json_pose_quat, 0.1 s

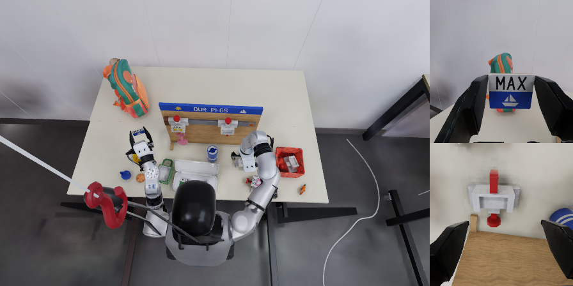R 329 -162 92, 11 2 -99, -20 98 0, 79. L 346 271 258, 88 41 23, 42 -91 0, 47. Camera -107 -45 1069, 46 1 -89, 4 -100 1
{"right": {"position": [0.329, -0.162, 0.092], "rotation": [0.056, -0.099, 0.994, 0.005], "gripper": 0.079}, "left": {"position": [0.346, 0.271, 0.258], "rotation": [0.168, -0.605, -0.134, -0.767], "gripper": 0.047}}

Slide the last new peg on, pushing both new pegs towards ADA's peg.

{"right": {"position": [0.329, -0.173, 0.083], "rotation": [0.016, -0.090, 0.996, 0.000], "gripper": 0.080}, "left": {"gripper": 0.002}}
